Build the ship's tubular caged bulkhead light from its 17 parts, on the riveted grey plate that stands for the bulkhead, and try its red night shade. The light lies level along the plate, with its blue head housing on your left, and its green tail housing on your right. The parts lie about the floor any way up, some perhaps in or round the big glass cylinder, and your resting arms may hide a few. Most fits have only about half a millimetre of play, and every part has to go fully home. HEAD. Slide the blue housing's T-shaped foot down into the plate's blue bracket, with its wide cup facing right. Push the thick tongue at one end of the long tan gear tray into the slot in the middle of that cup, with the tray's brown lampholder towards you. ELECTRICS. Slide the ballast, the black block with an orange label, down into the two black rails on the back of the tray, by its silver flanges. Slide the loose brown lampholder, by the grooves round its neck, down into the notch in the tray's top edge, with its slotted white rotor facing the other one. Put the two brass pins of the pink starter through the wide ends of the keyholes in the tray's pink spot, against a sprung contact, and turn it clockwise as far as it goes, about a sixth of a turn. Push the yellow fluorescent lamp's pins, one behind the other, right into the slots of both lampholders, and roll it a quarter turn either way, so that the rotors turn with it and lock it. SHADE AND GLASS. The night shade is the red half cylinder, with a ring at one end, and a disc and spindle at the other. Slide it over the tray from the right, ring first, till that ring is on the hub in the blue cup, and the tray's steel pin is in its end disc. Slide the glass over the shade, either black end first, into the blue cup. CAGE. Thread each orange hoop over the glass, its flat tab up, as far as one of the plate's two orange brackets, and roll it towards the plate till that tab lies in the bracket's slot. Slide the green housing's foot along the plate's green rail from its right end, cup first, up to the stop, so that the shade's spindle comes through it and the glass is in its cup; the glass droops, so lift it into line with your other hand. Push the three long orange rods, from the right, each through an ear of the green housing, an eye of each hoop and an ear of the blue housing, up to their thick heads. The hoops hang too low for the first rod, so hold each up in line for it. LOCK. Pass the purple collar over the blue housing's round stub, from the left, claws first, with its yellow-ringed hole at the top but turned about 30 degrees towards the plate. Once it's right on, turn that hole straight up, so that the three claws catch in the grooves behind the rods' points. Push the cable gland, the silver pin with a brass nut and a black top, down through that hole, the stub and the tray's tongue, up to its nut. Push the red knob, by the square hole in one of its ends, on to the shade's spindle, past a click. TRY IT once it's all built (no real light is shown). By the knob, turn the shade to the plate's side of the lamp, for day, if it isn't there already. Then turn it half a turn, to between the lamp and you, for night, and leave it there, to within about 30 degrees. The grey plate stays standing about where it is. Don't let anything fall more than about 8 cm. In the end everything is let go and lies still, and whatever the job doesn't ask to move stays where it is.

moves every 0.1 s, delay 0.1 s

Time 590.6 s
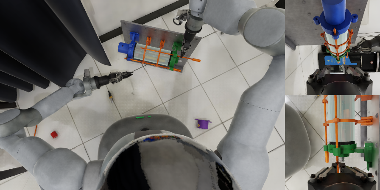C579 R550722345490594466523535591007e581595303 L489737325595510530509400503031e384668249

R500500500500500500515
R500501497
R500501497
R500501497
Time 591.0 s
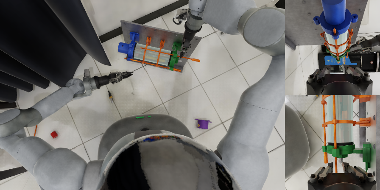C579 R550722345490594467523534591023e581595303 L489737325595510530509400503031e384668249

R501501498
R515501494
R529501491
R541501490
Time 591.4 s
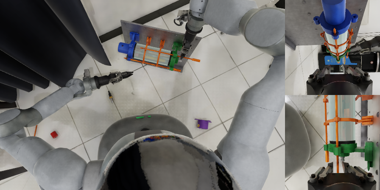C579 R553723344490594466522535591023e583595303 L489737325595510530509400503031e384668249

R542501489
R534501491
R525500493
R513500497500500500477
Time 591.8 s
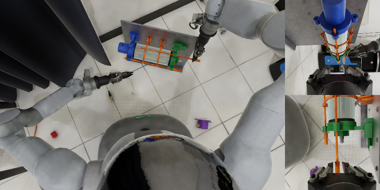C579 R567723341490594466523535591023e590593300 L489737325595510530509400503031e384668249

R506500499500500500477
R502499500500500500486
R502499500500500500488
R502500501500500500488
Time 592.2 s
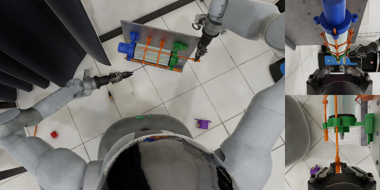C579 R568723340490594466522535591012e592593299 L489737325595510530509400503031e384668249

R502500501500500500488
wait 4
R498500501
R495500502
R490500503
R484500505
R481499505
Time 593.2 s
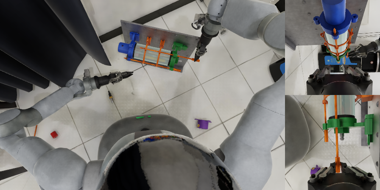C579 R567723340490593466523536591012e591593300 L489737325595510530509400503031e384668249

R480499506
R483499505
R486499504
R489500503
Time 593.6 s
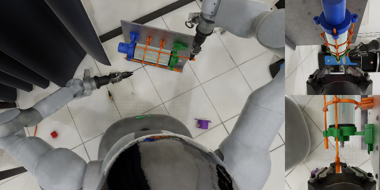C579 R561723342490593466523535591012e587594301 L489737325595510530509400503031e384668249

R490500503
R492499502e491497502
R493499502e491497501
R495499502
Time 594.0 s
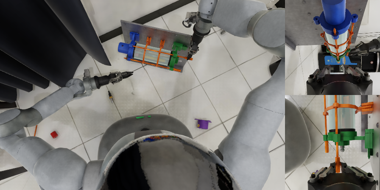C579 R559723342490593466523536591012e586594302 L489737325595510530509400503031e384668249

R494499502
R493500502
R492500502
R491499503
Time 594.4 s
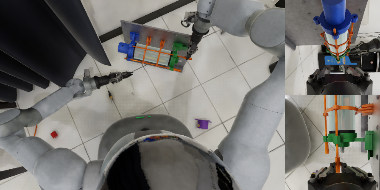C579 R558723343490593466523535591012e584594302 L489737325595510530509400503031e384668249

R490499503
R492500503
R494500502
R495499502
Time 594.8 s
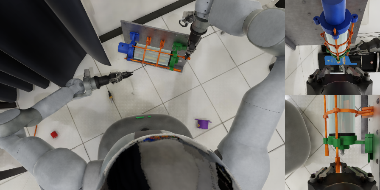C579 R556723343490593466523536591012e583594303 L489737325595510530509400503031e384668249

R495499502
R495499501
R496499501
R497499501
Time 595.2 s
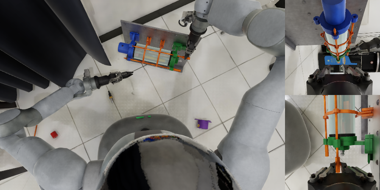C579 R555723343490593466523535591012e583594303 L489737325595510530509400503031e384668249

R498499501
hold
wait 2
R497500501
R495500502
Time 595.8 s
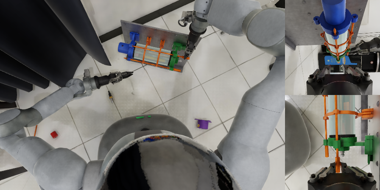C579 R555723343490594466523535591012e582594303 L489737325595510530509400503031e384668249

R492500502
R492500502
R491500503
R490500503
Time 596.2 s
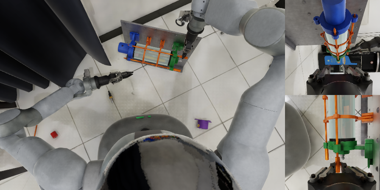C579 R552723344490594466523535591012e581594303 L489737325595510530509400503031e384668249

R492500502
R494500502
R495500502
R495500502
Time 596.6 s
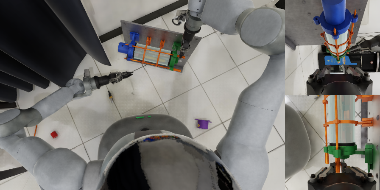C579 R549723345490594466523535591012e579595304 L489737325595510530509400503031e384668249

R497500501
R497500501
R497500501
R497500501
R497500501
R497500501
R497500501
R497500501
R497499501
R497500501
R497500501
R497500501
R497500501
R496499501
R495499501
R495499501
R494499501
R494499501
R494499501
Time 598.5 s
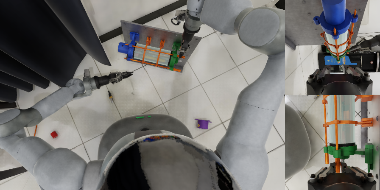C579 R549723345491594466523535591012e579595304 L489737325595510530509400503031e384668249

R494499501
R495499501
R495499501
R494499501
R494499501
R495499501
R495499501
R494499501
R494499501
R495499501
R495499501
R497500501500500500516 L486505495500500504486
R500500501500500500516 L472510489499501508486
R500489504500500500513 L456517483499502512491
R502479505 L450519478499503513500
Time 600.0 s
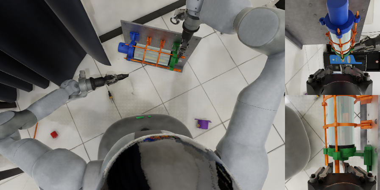C579 R548721345490593466523536590026e578594304 L478741320594520528519402504018e380662245

R506466510500501500500 L444521477499503515500
R510460510499502501500 L443521477499503516500
R500474490496509510500 L445520477499502516500
R488492468493517518500 L446520477499502516500
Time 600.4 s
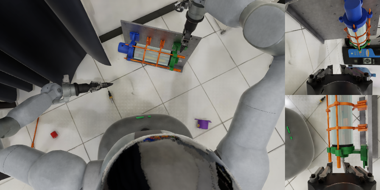C579 R547708348485593465525538589026e581590301 L457749311589539525539408504018e374653238

R483509450490520522500 L446519477498503516500
R479514447491520523500 L446519478499503516500
R476519443490520523500 L445520478499503516500
R474521440489520524500 L444521476499503517500
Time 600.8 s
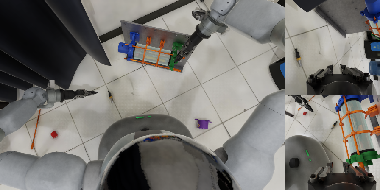C579 R539711330444576466534558574026e605595293 L432758299576562519562422504018e370644229

R474523440489520524500 L442521478499503518500
R475523441490520524500 L442520477499503518500
R477521447491517521500 L444520477499503517500
R480519452491515518500 L443521477499502517500
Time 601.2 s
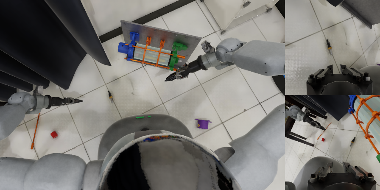C579 R531720311418552475530576558026e623608285 L411766289561578514579438503018e369638224

R484515464494511513500e522538482 L442521477498502517500
R488512470495508510500e517532484 L441521475498503518500
R493503486498505506500 L441521476499503518500
R498501493 L442521475499503517500
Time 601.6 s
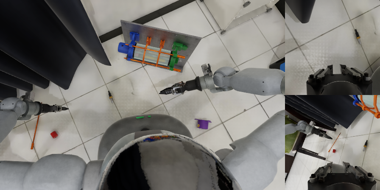C579 R525726298408535485525585547026e631622279 L388774279539592510592461500018e368635221

R499499498 L441521474498502517500
R500499497 L441521474498502517500
R500500497 L441521474498503517500
R500500497 L441521474498503517500
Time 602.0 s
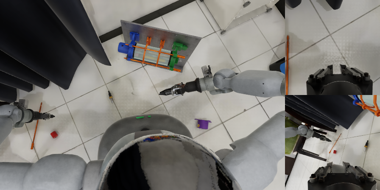C579 R525726298407534486524585547026e632623279 L364783268515599506599485497018e368634219

R500500497 L442522475499503516500
R500500497 L442522475499503516500
R501501498 L446519475498502514500e502516500
L452517478498502512500e502517499
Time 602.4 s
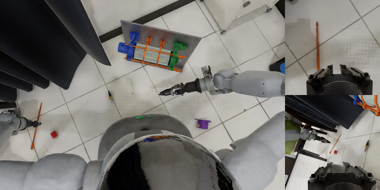C579 R525726297407534486524585546026e632623278 L341791258492600504599508493018e369637221

L462512486500501510500
L471509490500501508500
L485506494500500504500
L495503497
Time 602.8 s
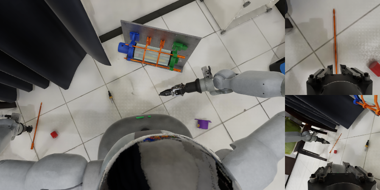C579 R525726297407534486524585546026e632623278 L327796252480598503597521491018e369642221

hold
hold
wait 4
L500514499
L499527499499500499500
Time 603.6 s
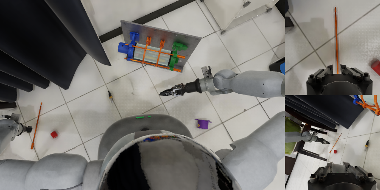C579 R525726297407534486524585546026e632623278 L326797251479598503597521491018e370644222

L499531497
L492526498
L491520497
L493517498
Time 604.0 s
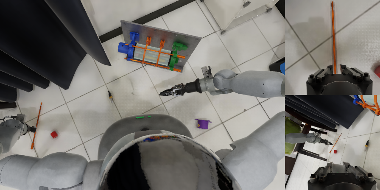C579 R525726297407534486524585546026e632623278 L326810251480598502598520491018e373656226

L494512499
L495510498
L496507499
L497506499
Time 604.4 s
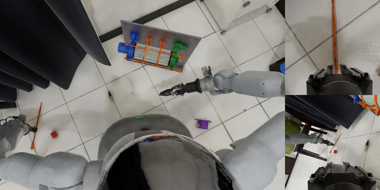C579 R525726297407534486524585546026e632623278 L325814251480598502598520491018e375662228

L498504499
L499504499
L500503499500500500482
L501503499500500500482
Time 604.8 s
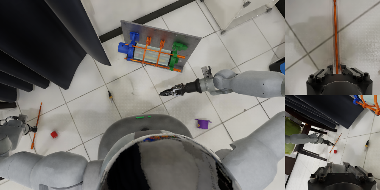C579 R525726297407534486524585546026e632623278 L324816251480598502597521491009e376664228

L501502499500500500491
hold
L501501499
L501501499
L501501499
hold
L501501499
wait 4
L501501499
L501501499
L502501499500500500514
L502501499500500500508
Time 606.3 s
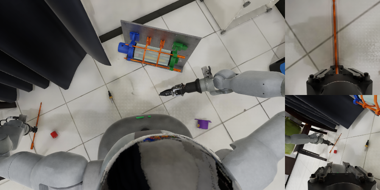C579 R525726297407534486524585546026e632623278 L324816251479598502597521491006e376664229

L502501499
L504502499
L504502499
L504502499
L503503499
L503504499
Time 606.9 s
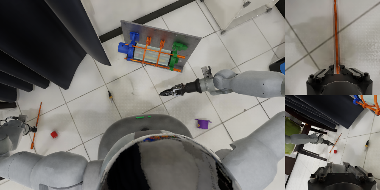C579 R525726297407534486524585546026e632623278 L323816251479598502597521491012e376664228

L503504499
L500500500
L500500500
L501497500
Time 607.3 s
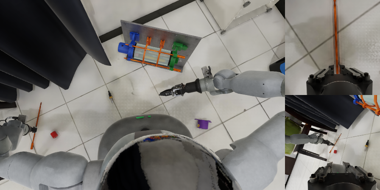C579 R525726297407534486524585546026e632623278 L323815251479598502597521491012e376664228

L501496500
L500497501e498496499
hold
hold
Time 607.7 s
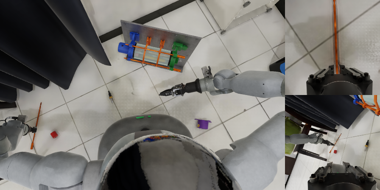C579 R525726297407534486524585546026e632623278 L323815251479598502597521491012e376663228

hold
hold
L501500502
L501501501
L501502501
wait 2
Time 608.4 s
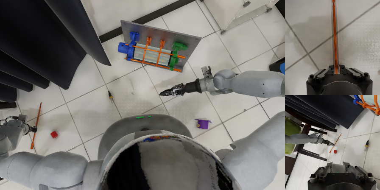C579 R525726297407534486524585546026e632623278 L324815251480598502597521491012e376663228

L499499500500500501488
L499500500500500501488
L500500500500500500495
hold
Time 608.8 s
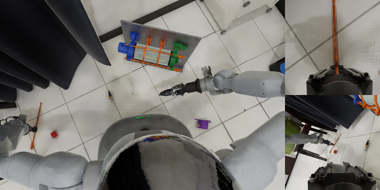C579 R525726297407534486524585546026e632623278 L324815251479598502597521491005e376663228

hold
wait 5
L500500500500500500514
L500500500500500500506
hold
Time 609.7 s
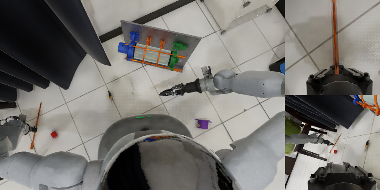C579 R525726297407534486524585546026e632623278 L324815251479598502597521491009e376663228

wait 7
L500501500
L500501500
L501502500
L501502499
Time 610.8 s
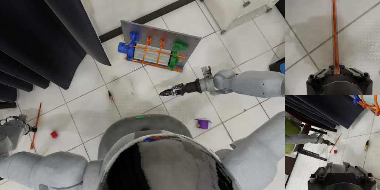C579 R525726297407534486524585546026e632623278 L324815251479598502597521491011e376663228

L501502499
hold
hold
hold
L500500500500500500489
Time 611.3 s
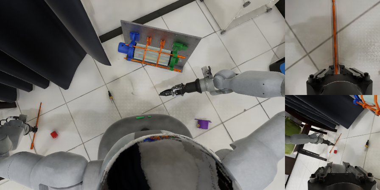C579 R525726297407534486524585546026e632623278 L324816251479598502597521491011e376664228

L500500500500500500489
L500500500500500500495
L500500500500500500495
L500500500500500500495
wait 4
R485505498 L500487500
R471511497 L500474500
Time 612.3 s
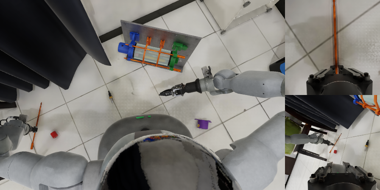C579 R524728297407535487525585546026e630625281 L324814251479598502597521491005e375660227

R457513493 L509462503502498497495
R451515493 L524459507503496493495
R458512492e484523518 L544463512506493488495
R467508493e489521511 L557467516508491485495
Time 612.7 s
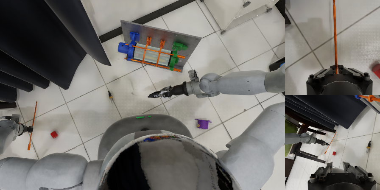C579 R510733295407535487525585546026e624630287 L328800252484599505599516497005e370647222

R482502498 L564471516508491483495
R492499500 L564473516508491482495
R498499501 L563475516508490482495
L562476515508490483495
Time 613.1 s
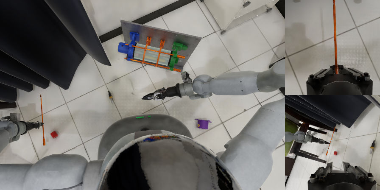C579 R504735293407534486524585546026e622634290 L355787261509598519598489515005e368632216

L563476516508490483495
L563476515508490482495
L561477514508490483495
L559477512508490484495
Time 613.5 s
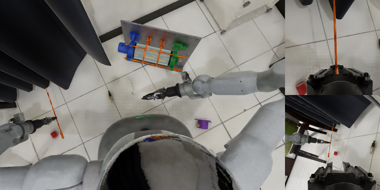C579 R504735294407534486524585546026e622634290 L379777270527590535589463527005e368626214

L558478512507491484495
L554480511506492485495
L552480513507492485495
L553480512507491485495
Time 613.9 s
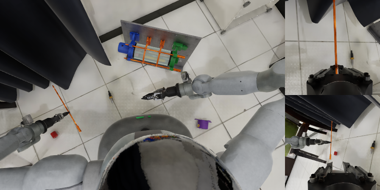C579 R503735294407534486524585546026e622634290 L398769276538579548576444532005e368625213

L557479513507491484495
L562476514507491483495
L562476516507490483495
L562476516507490482495
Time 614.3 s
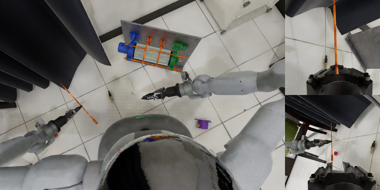C579 R503735294407534486524585546026e622634290 L420760285545563564557425534005e368628215

L558477514507491483495
L553478513507492485495
L552479514506492486495e503531495
L553478515506492485495e505537491
